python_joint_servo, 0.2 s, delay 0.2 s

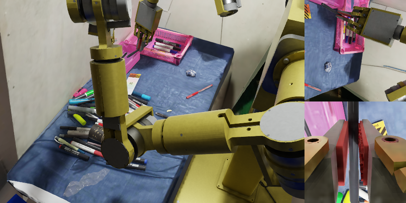R joints -33 99 -143 70 36 -97 -22, 590 -128 132, 20 14 -97, -96 22 -17, 8. L joints -150 -83 113 -106 -64 99 -78, 530 135 409, 28 -74 -61, 11 -61 79, 82. Camera 119 747 865, 29 -61 -74, -91 -43 0
right.servo_j([-0.575, 1.720, -2.504, 1.221, 0.627, -1.697, -0.375])
right.gripper.move(0.008)
left.servo_j([-2.619, -1.445, 1.976, -1.841, -1.126, 1.732, -1.365])
left.gripper.move(0.082)

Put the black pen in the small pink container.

right.servo_j([-0.563, 1.715, -2.503, 1.161, 0.617, -1.624, -0.442])
right.gripper.move(0.005)
left.gripper.move(0.083)
